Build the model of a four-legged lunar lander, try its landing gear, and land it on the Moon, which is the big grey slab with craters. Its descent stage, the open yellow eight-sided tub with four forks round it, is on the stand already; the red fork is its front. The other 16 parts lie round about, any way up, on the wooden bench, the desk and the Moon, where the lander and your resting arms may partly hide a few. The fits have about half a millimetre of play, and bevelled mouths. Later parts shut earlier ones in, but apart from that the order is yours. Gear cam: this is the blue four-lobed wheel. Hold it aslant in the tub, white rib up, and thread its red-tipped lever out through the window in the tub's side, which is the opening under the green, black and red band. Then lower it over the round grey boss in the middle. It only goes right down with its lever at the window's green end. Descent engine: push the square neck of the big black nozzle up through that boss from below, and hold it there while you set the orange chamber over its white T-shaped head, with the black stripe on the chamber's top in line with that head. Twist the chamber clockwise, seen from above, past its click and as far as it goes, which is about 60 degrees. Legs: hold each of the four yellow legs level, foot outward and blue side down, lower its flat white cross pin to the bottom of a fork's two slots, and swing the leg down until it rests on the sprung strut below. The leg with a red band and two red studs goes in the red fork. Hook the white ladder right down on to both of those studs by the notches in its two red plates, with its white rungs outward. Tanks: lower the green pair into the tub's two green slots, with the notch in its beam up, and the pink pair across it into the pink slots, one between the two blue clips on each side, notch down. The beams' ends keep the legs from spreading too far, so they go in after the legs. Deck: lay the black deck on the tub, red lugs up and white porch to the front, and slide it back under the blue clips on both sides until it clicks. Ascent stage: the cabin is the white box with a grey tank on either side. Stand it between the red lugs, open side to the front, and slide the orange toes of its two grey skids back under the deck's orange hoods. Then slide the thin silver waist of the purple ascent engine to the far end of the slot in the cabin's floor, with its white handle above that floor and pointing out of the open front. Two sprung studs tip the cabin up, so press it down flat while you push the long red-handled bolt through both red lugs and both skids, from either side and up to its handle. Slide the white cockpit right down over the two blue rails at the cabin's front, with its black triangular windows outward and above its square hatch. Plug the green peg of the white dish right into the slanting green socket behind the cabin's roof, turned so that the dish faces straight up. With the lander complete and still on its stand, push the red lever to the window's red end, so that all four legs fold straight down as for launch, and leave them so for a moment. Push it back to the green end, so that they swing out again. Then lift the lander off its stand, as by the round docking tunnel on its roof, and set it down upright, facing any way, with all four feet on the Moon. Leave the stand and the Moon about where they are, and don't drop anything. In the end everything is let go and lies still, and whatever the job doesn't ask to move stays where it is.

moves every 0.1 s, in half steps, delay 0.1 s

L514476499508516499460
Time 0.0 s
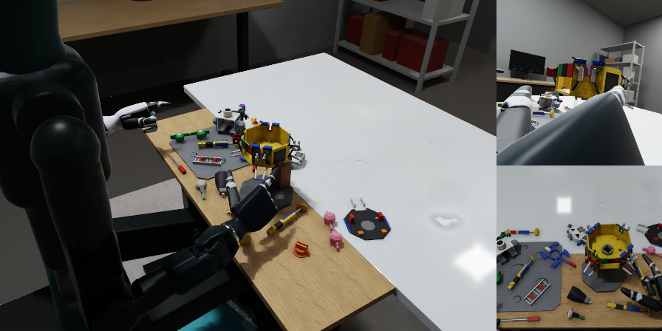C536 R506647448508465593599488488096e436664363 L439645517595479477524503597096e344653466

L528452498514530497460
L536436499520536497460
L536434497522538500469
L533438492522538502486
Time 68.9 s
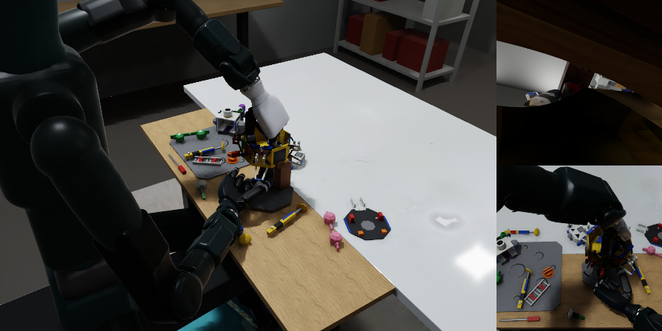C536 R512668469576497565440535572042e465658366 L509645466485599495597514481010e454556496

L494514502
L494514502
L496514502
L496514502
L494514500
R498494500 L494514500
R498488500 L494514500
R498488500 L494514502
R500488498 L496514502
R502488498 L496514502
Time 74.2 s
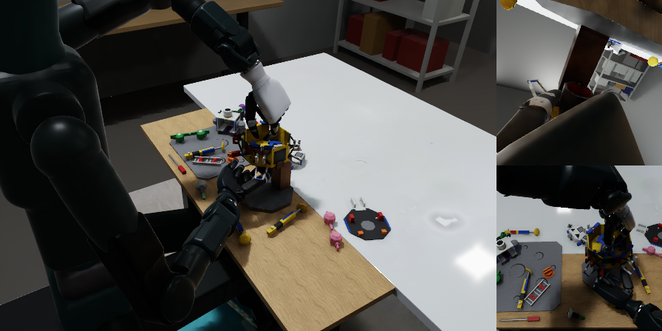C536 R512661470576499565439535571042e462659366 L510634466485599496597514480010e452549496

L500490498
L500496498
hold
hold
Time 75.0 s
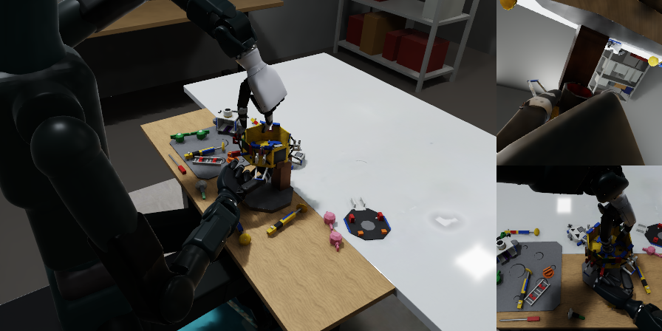C536 R512661470576499565439535571042e461659366 L505624466482598493595515471042e447543500

L474438574505518490508e443480568
L484480579511512489500e457506563
L481506573507510492500
L482510549504506498500
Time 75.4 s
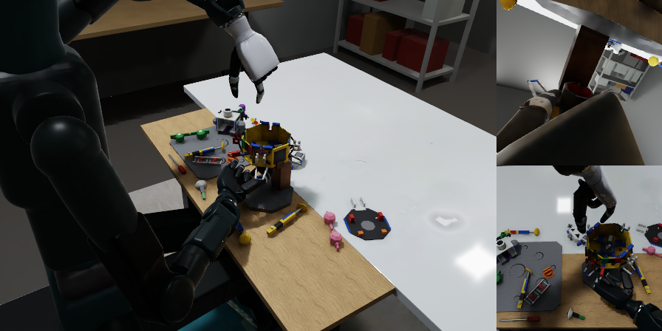C536 R512661470576499565439535571042e461659366 L501613480488599499591511460049e437538510

L491522543504502496500
L496538552511504493500
L490550557510502495500
L491538543506500498500e490532531
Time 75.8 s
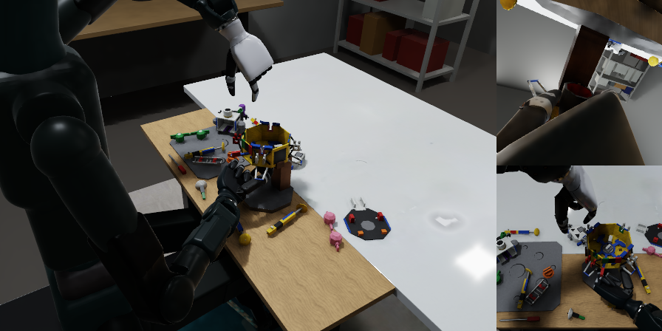C536 R512661470576499565439535571042e461659366 L499618490492599506590510457049e434541516

L493542538506500498500e492536529
L493556538506500494500
L489566543508498495500
L488550531
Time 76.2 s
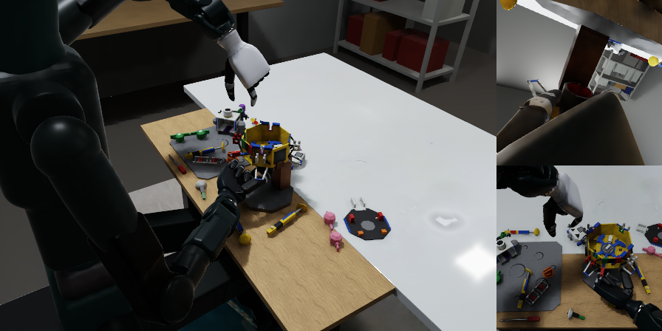C536 R512661470576499565439535571042e461659366 L499626499495599512590509458049e432547521

L488552525504500498500
L492562527506502494500
L486574531506500494500
L484558521
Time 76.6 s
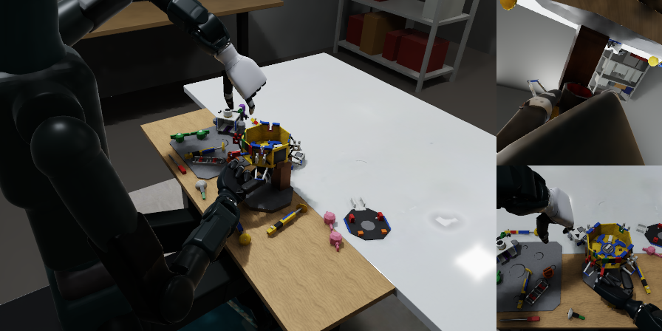C536 R512661470576499565439535571042e461659366 L497636505499599517591508459049e431552525

L483558515504500498500
L487566515506502494500
L481578513504502494500
L479562507e495552518
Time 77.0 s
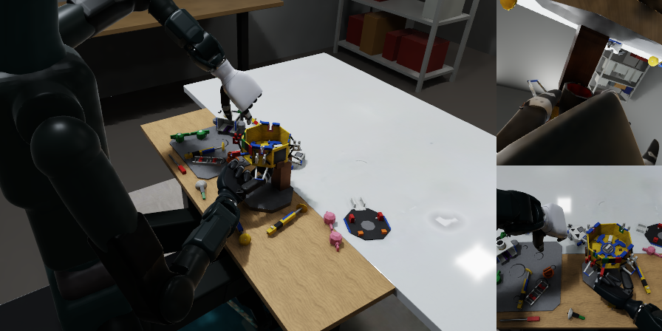C536 R512661470576499565439535571042e461659366 L496647509503598522591506459049e431559527

L478562498500502498500e491556519
L480562497502502494500
L474564496500502496500
L476556494500502498500
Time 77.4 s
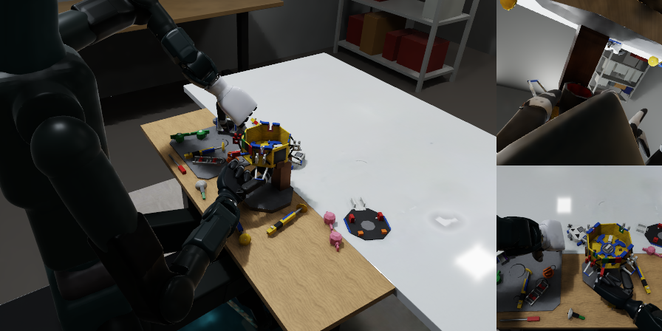C536 R512661470576499565439535571042e461659366 L493658510507597524591503458049e430569530

L484542495500502496500e487550513
L490534493e485548513
L488532495
L490528499
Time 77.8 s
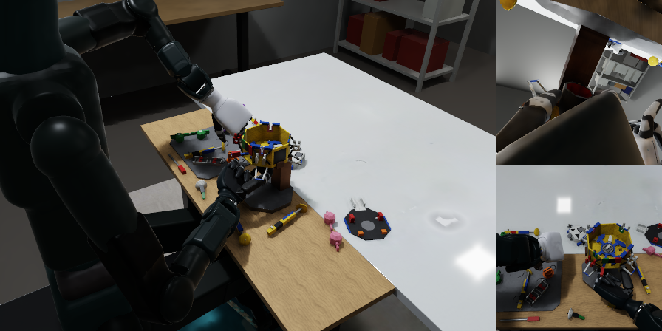C536 R512661470576499565439535571042e461659366 L490666509509597524590502457049e428577532

L496520500500500498500
L500516498e485536509
L498518498e481540511
L494522498498500498500
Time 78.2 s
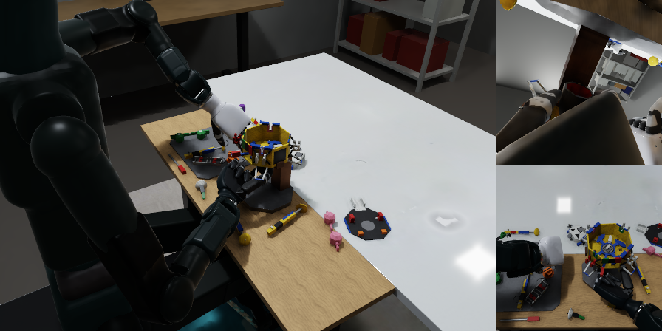C536 R512661470576499565439535571042e461659366 L490668509511596524590501457049e427581533

L494518502
L496510500
hold
hold
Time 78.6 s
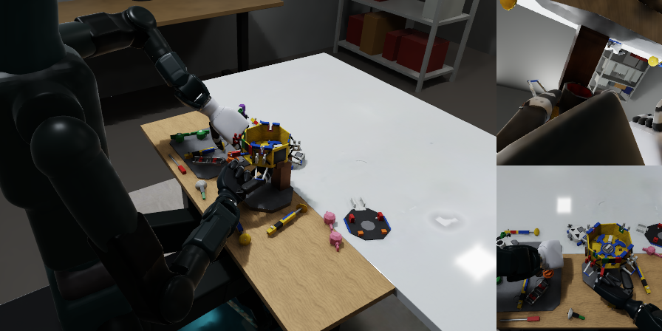C536 R512661470576499565439535571042e461659366 L489671509510597524590501457049e425585534

hold
L502504502
L502510504500504500500
L502514506
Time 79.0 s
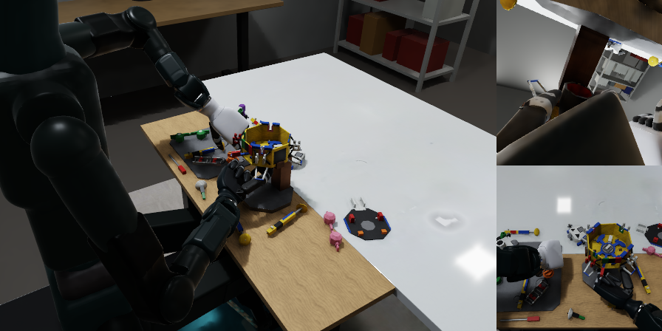C536 R512661470576499565439535571042e461659366 L489672510511596524590500457050e425586534

L501516508500504500500e488526505
L500518506e486528505
L496516504500502502500
L498516504
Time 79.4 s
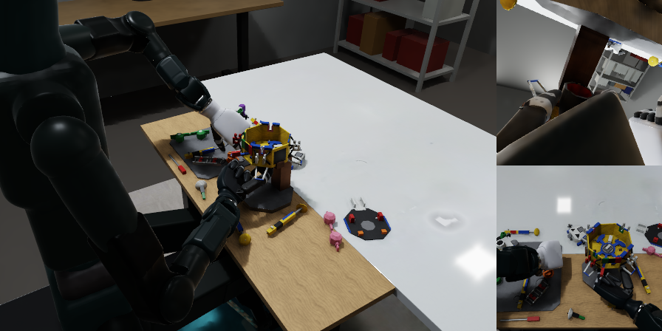C536 R512661470576499565439535571042e461659366 L489674511512596524589500454050e424589534

L502514502
L502516502e492524499
L500516498e492526501
L498512496
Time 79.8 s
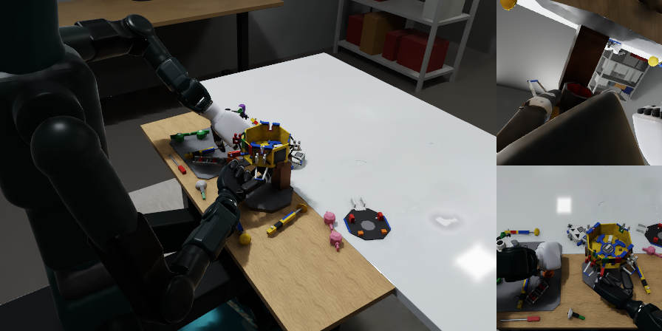C536 R512661470576499565439535571042e461659366 L490676512512596525589501454050e423591534

L498506498
hold
hold
L500502498500500500460
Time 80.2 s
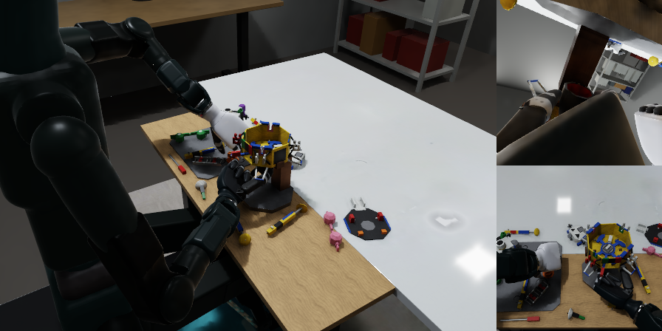C536 R512661470576499565439535571042e461659366 L489677512511596524589501454050e422593534

L500500498500500500460
L500500500500500500471
L500500500500500500479
L500500500500500500479
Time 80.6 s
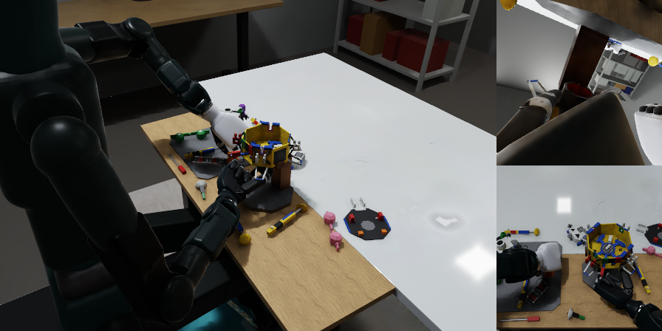C536 R512661470576499565439535571042e461659366 L489677512511596524589501454027e422593534

L500500500500500500479
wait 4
L500474500
L502446500
L518412495498496496490
L534390497501492492490
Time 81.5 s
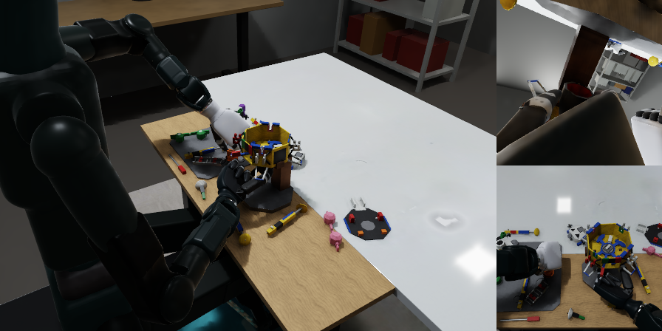C536 R512661470576499565439535571042e461659366 L489672511510596524589502454027e423589535

L545378487501492490490
L547374481501492490490e512450495
L542370473501492490490e513452493
L533374464499492490490
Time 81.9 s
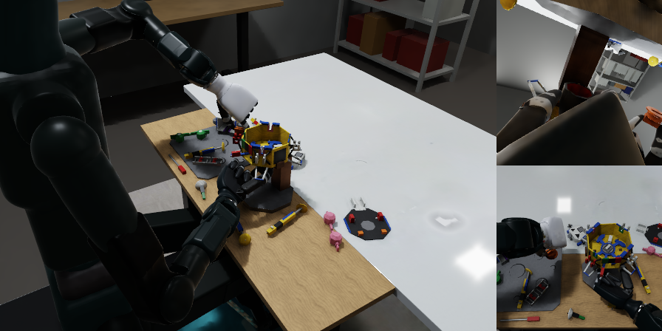C536 R512661470576499565439535571042e461659366 L496650509512596526592499461027e425579535

L522422476501496492490
L513464489
L498496498
L496502498
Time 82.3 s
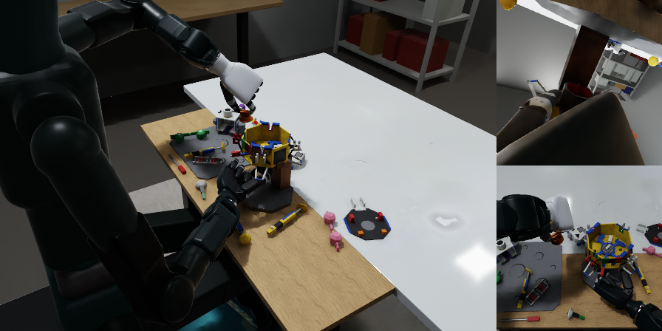C536 R512661470576499565439535571042e461659366 L500637506516595527593495463027e427572533

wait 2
L512464477498496500490
L525424454500492498490
L541400427500494494490
L541402413500496496490e558458444
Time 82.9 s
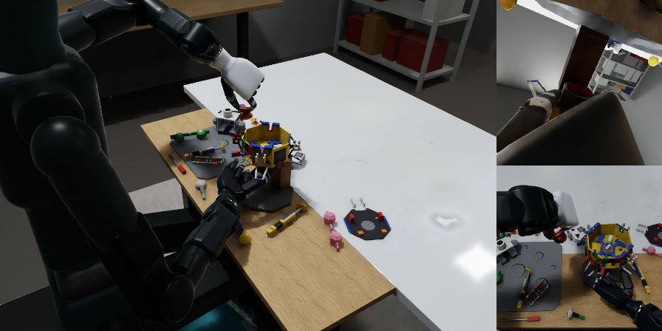C536 R512661470576499565439535571042e461659366 L502628499513596527595496468027e432568528

L534434414500496498490e561476440
L532462416498496500490
L526480420498496504490
L518488447
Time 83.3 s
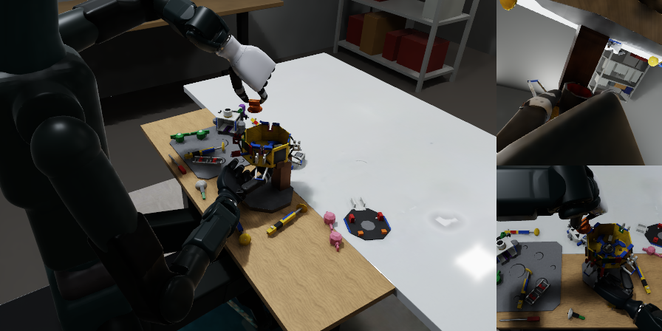C536 R512661470576499565439535571042e461659366 L507619485511596527596497472027e441564519

L519502453500498502490
L519516459500494504490
L517520455
L513518459498498504490
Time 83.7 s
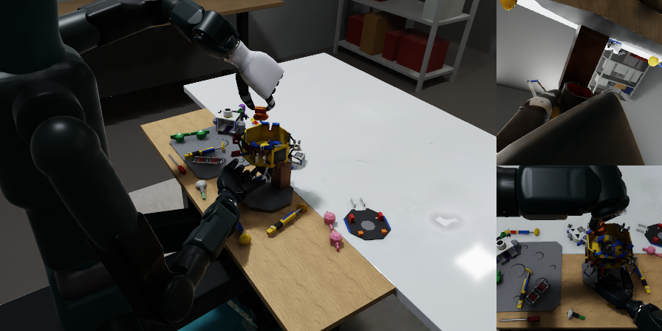C536 R512661470576499565439535571042e461659366 L510620477508596526597498475027e447564511

L512514471
L510512479
L505514486500498502490
L505514492
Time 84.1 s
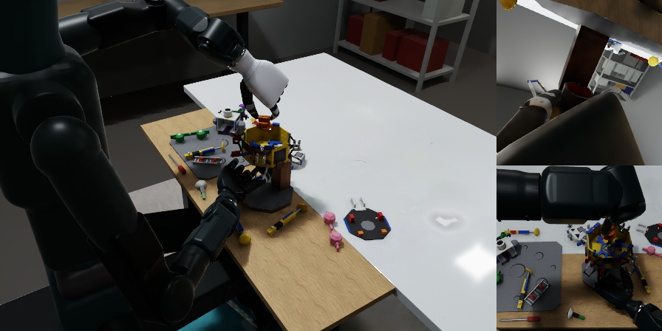C536 R512661470576499565439535571042e461659366 L512623471507596526597500476027e451566506

L504516496
L502516496
L504516496
L504514496
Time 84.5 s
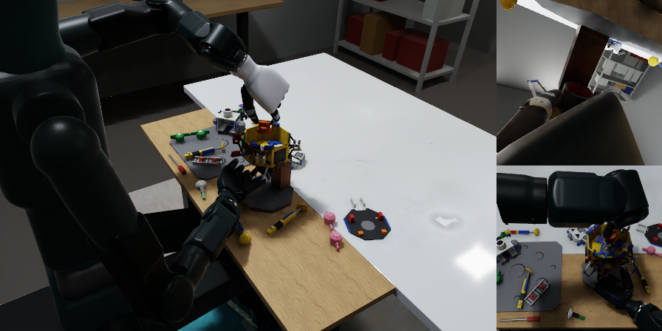C536 R512661470576499565439535571042e461659366 L512626470505596526597501477027e452567505

L504508498
L504504498
L504500500
L504500500
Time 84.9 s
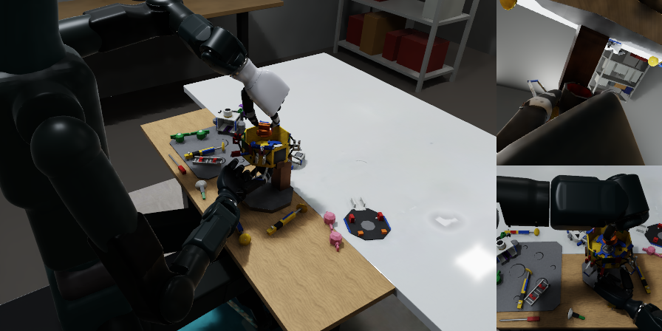C536 R512661470576499565439535571042e461659366 L512627470504596526597502477027e452568504

L504500500
L506500500
L504500498
hold
hold
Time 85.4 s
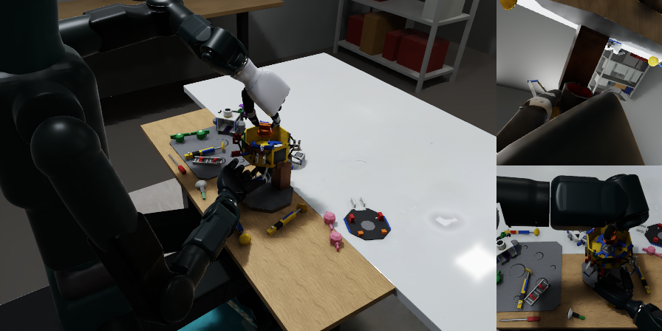C536 R512661470576499565439535571042e461659366 L513627470505596526597501477027e452569504

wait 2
L502520500
L504540502500498500490
L500550502
L498548500
L498532502
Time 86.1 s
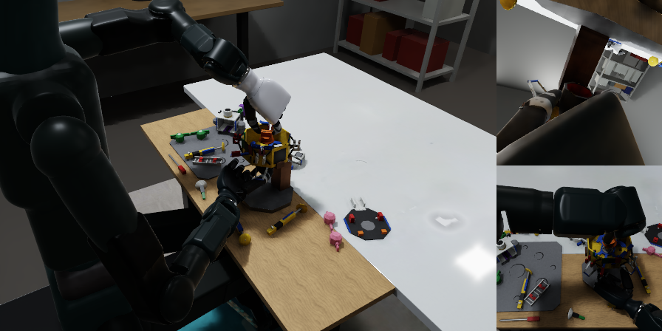C536 R512661470576499565439535571042e461659366 L514634470506596526597500478027e453573504

L498518504e497526508
L498506504e495522508
L490506499
L492504497
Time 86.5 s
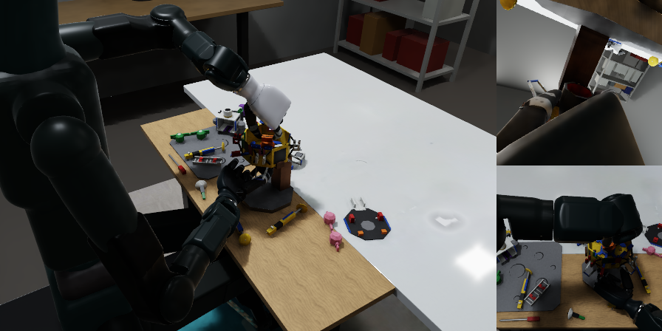C536 R512661470576499565439535571042e461659366 L514637471506596526598500478027e453577504

L494502494
L498500494
L502502494
L504500500
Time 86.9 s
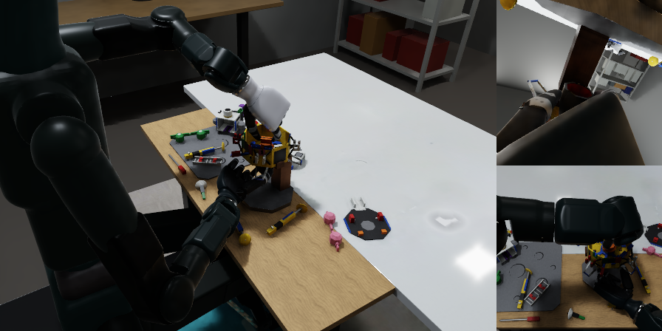C536 R512661470576499565439535571042e461659366 L514637470506596526597500478027e453577504

L504500502
L500502504e498514504
L498502506e495516508
L492504503
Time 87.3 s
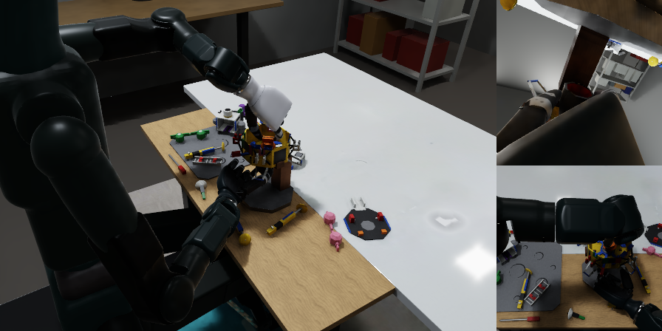C536 R512661470576499565439535571042e461659366 L515637470506596526597500478027e453578504

L490504505
L490504503
L490504499
L494504498
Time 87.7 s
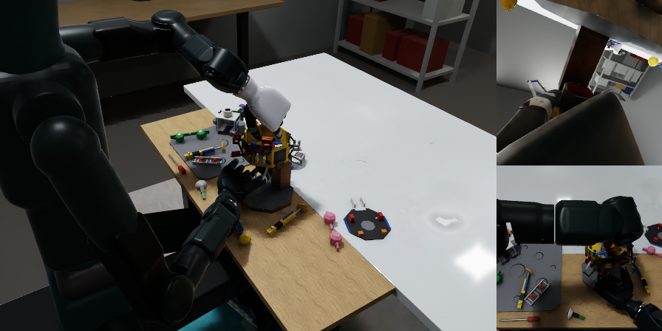C536 R512661470576499565439535571042e461659366 L514637470507596526597499477027e453580504

L496504496
L500506500
L502506500
L500506502
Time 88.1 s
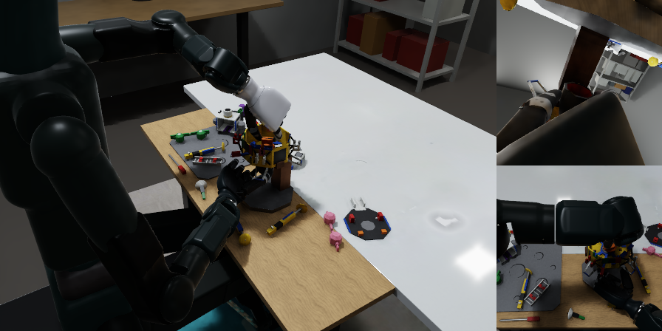C536 R512661470576499565439535571042e461659366 L514638470506596526598500478027e453580504

L500504506
L495506508
L493508508
L492514501
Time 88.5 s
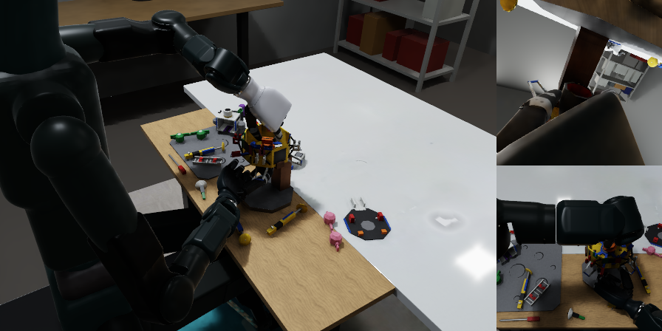C536 R512661470576499565439535571042e461659366 L514638470506596526597500478027e453580504

L492518501e496524504
L492518501e496524504
L492516501
R500494500 L492514501
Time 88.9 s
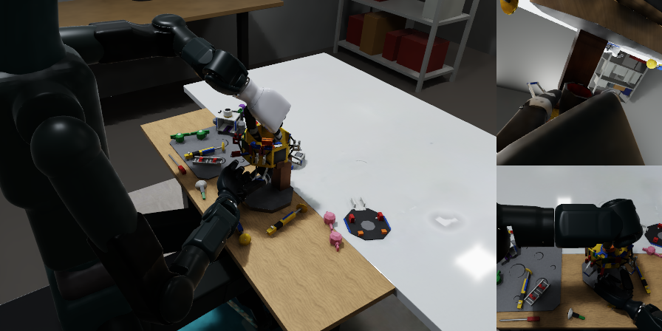C536 R512662469576500565439536571042e461659366 L514639470507596526598499478027e453582504

R500494500 L492512501
R500494500 L492510501
R500494500 L492510501
R500494500 L494510502
R500494500 L494510502
R500494500 L492510501
R500494500 L492506501500490502490
R500496500 L492502501500480502490
L492502499500492504490
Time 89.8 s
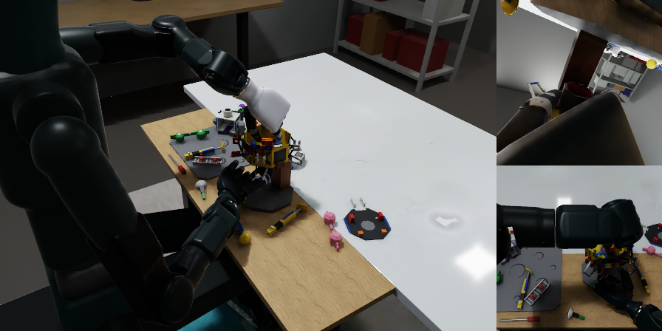C536 R512662469576500565439536571042e461659366 L514638470506596526598498482027e453582504

L492504497500506504490
L492506499500514504490
L494508500500520504490
L494508500498520504490
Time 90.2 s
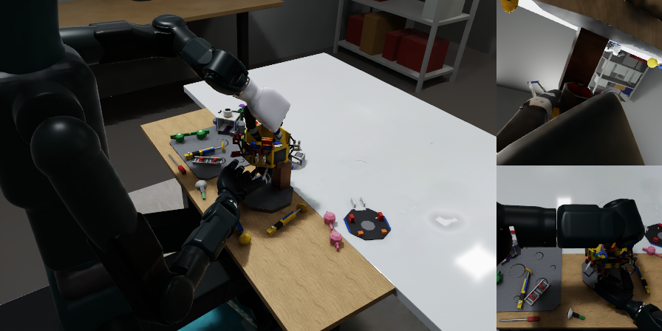C536 R512661469576499565439535571042e461659366 L514638470507596527598499478027e453582504

L494508502498516502490
L494510504498498502490
L494510504500482502490
L494512502500478504490
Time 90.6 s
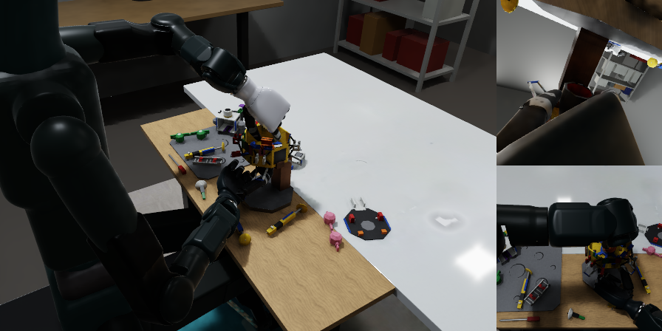C536 R512661469576499565439535571042e461659366 L514638470509596525596498473027e452582506

L492512497500480504490
L494512498500498504490
L494512498502516504490
L492512499500516504490
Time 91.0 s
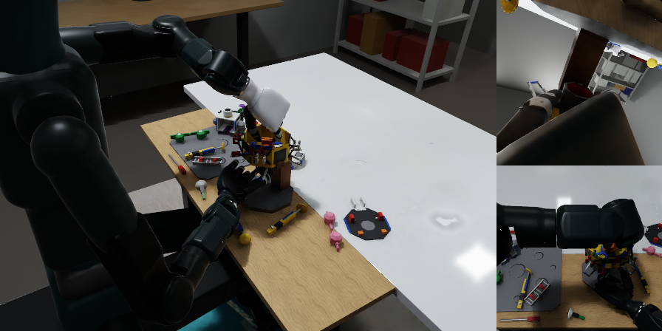C536 R512662469576499565439535571042e461659366 L514638470506596526598499480027e453582504

L492512501498510502490
L492512501498502502490
L492512501500496504490
L490514501500494504490
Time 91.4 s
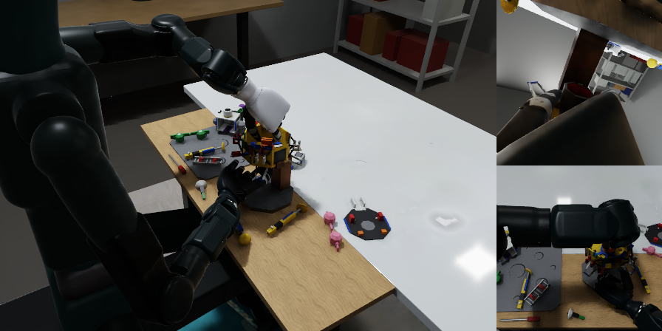C536 R512662469576499565439535571042e461659366 L514638470508596525597498475027e452582505

L490514501500494504490
L490512499
L490512499
L492512499
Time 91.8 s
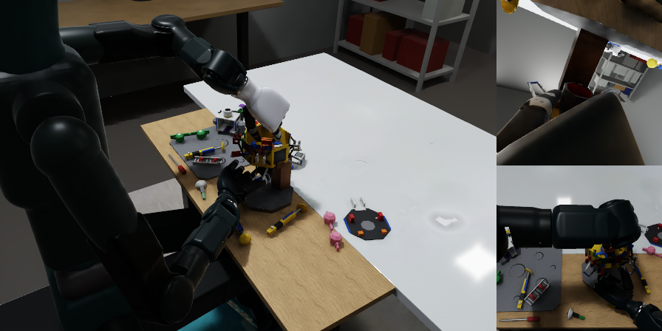C536 R512662469576499565439536571042e461659366 L514638470508596525597498478027e452582505

L492512499
L490512499
L490512499
L492512499
L492512499
L492504503
L495496508500496504490
L493498508500492504490
L492500505500488504490
R500504500 L490504503500486504490
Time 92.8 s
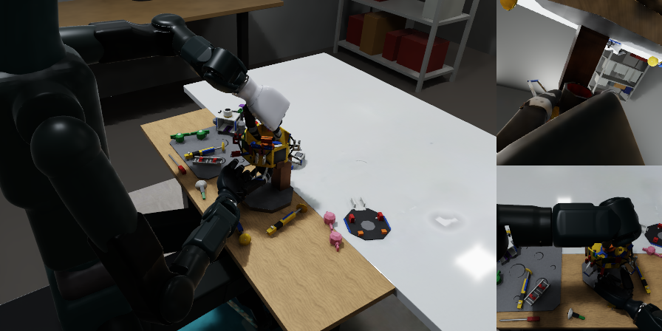C536 R512661470576498565439535571042e461659366 L514638471507597525598498480027e452582505

R500506500 L492504497500488502490
R500506500 L492504497502496502490
R500506500 L492506495502504504490
R500506500 L494504496500508504490
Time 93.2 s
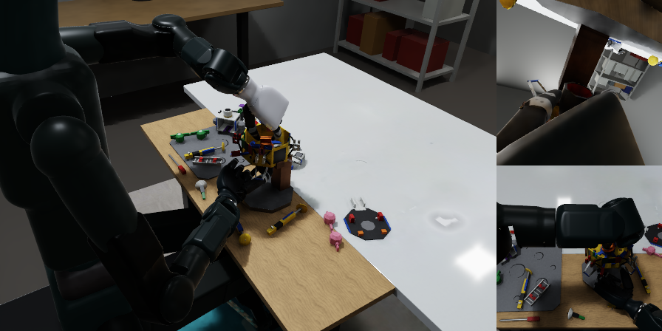C536 R512661470576498565439535571042e461659366 L513638471505597525599498486027e453582504

R500506500 L494504496500510504490
R502504500 L494504496500512502490
R502504498 L494504496498512502490
R500504498 L494504496498512502490
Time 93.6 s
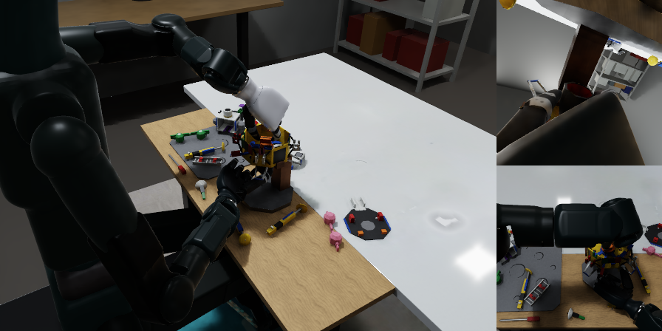C536 R512661470576498565439535571042e461659366 L513638471506596526598499480027e453582505

L496504496498512502490
L496504494498512502490
L496502494498512504490
L498502494500508504490
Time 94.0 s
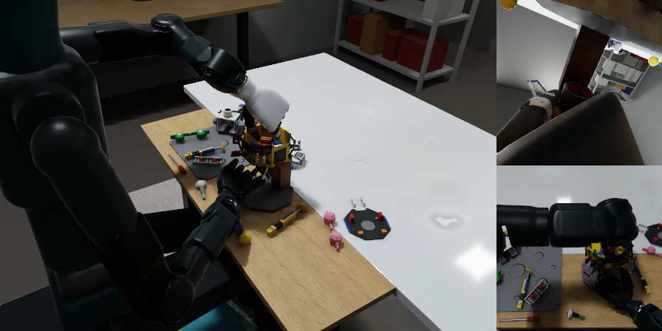C536 R512661470576499565439535571042e461659366 L513638471508596525596499473027e452582506

L498502494500502502490
L500502494500496500490
L500502494500492502490
L500500496500490502490
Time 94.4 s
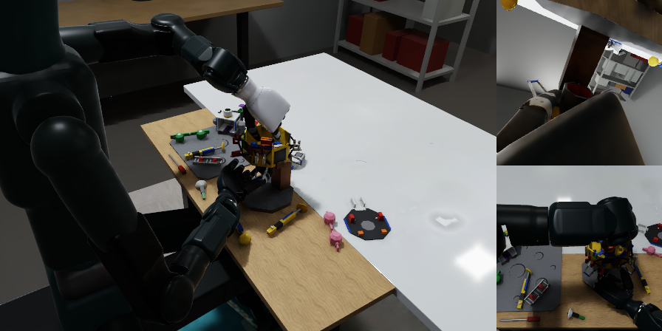C536 R512661469576499565439535571042e461659366 L514639471507596525596500474027e452582506

L502500496500490500490
L500500498500490500490
L500498498500490500490
L500498498498488500490
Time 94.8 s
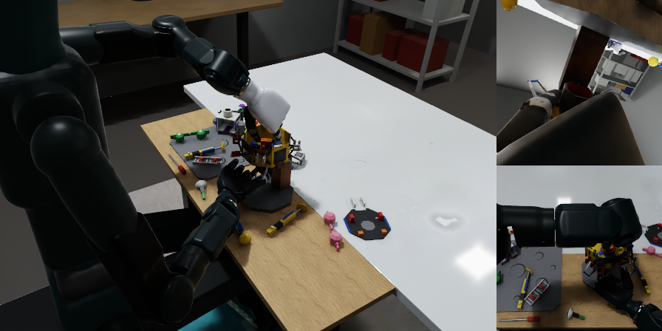C536 R512661469576499565439535571042e461659366 L513639470505597526598501480027e453583504

L500498500498488500490
L500498502500494500490
hold
L498498502500504500490
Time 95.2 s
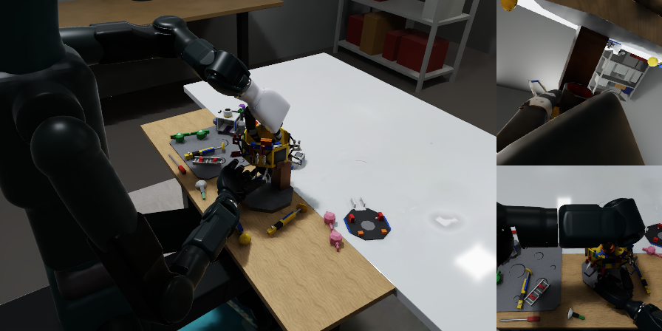C536 R512661469576499565439535571042e461659366 L513639470503597526599501485027e453583503

L498498502500508500490
L496500504500510500490
L496500504498512500490
L494504502498506500490
